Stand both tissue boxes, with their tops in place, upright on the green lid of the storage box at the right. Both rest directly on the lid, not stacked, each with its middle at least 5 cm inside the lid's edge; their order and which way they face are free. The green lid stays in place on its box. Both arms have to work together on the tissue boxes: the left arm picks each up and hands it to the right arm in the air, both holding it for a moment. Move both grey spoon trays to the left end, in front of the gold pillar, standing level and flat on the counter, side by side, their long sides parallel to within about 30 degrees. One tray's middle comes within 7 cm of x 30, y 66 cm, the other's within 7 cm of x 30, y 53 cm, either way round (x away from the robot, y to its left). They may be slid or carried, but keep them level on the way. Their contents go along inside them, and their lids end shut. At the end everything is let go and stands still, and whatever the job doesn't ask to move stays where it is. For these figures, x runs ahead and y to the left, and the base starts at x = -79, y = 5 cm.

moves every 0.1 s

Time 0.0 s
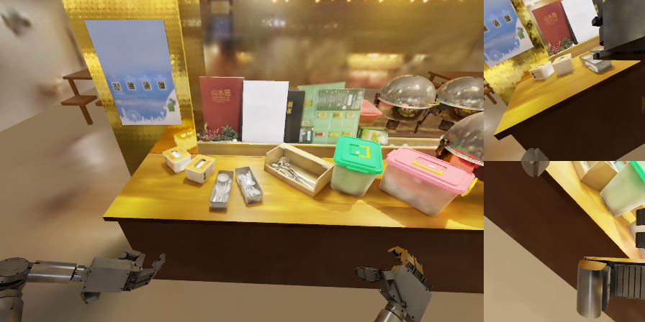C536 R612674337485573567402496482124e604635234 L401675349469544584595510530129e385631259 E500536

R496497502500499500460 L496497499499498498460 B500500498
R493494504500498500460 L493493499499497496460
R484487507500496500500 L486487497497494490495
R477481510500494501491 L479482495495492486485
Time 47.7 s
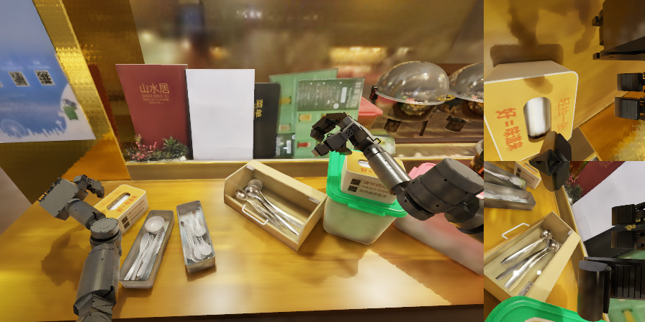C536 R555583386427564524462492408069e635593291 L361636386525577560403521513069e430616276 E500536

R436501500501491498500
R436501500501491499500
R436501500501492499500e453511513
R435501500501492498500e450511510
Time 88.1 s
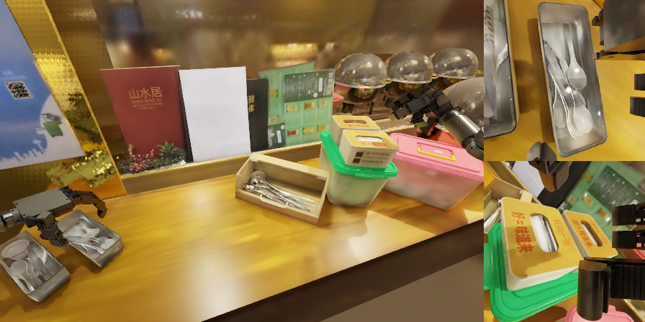C536 R635573422432559543437484424070e649570289 L366641357510598482516516597108e359621260 E500536

L504473484
L504482488
L502489493
L501495497
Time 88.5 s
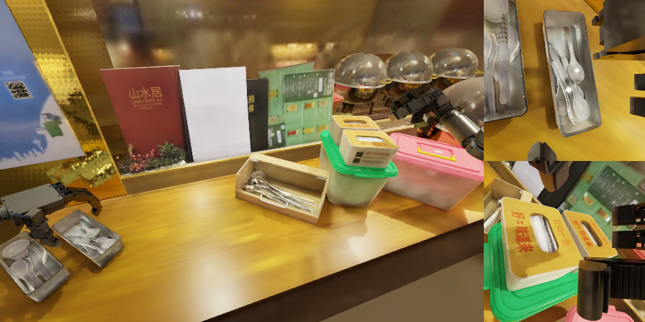C536 R635573422432559543437484424070e649570289 L368634352509598482516516597108e357621257 E500536

hold
hold
hold
hold
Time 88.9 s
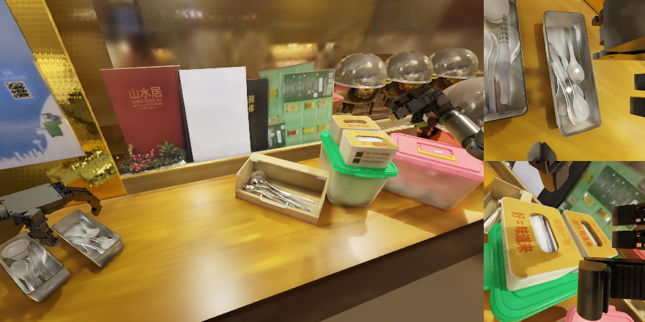C536 R635573422432559543437484424070e649570289 L368634352509598482516516597108e357621257 E500536

hold
hold
hold
hold
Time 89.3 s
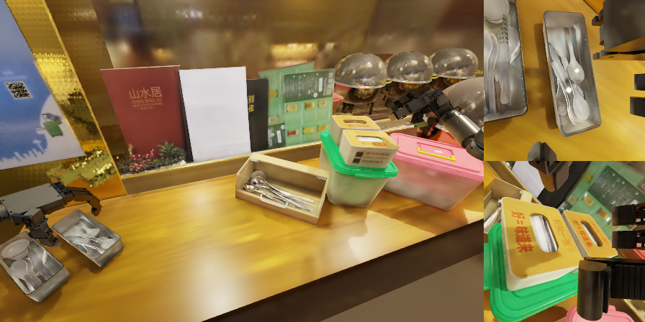C536 R635573422432559543437484424070e649570289 L368634352509598482516516597108e357621257 E500536

hold
hold
hold
hold
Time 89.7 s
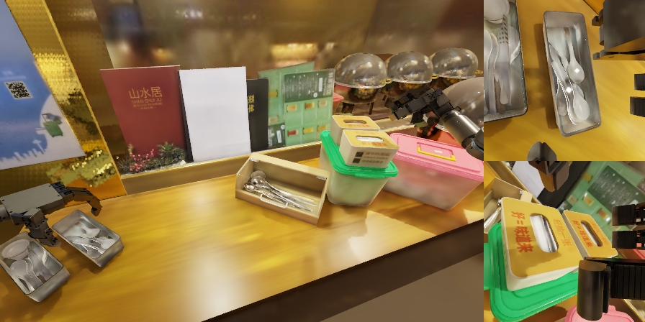C536 R635573422432559543437484424070e649570289 L368634352509598482516516597108e357621257 E500536

done
